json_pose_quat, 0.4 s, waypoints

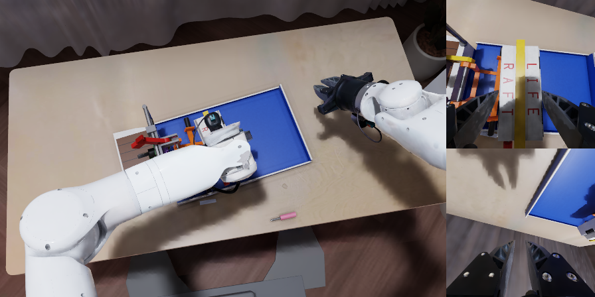R 576 -284 177, 65 28 -70, -44 90 -5, 19. L 480 -19 94, 39 5 -92, 25 -97 6, 72. Camera 172 15 999, 31 -4 -95, -14 -99 0
{"right": {"position": [0.576, -0.284, 0.177], "rotation": [0.380, -0.219, 0.897, 0.064], "gripper": 0.019}, "left": {"position": [0.480, -0.019, 0.094], "rotation": [0.004, 0.971, 0.132, 0.202], "gripper": 0.072}}

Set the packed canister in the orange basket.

{"right": {"position": [0.577, -0.284, 0.177]}, "left": {"position": [0.472, 0.024, 0.106], "rotation": [0.022, 0.977, 0.093, 0.192], "gripper": 0.031}}
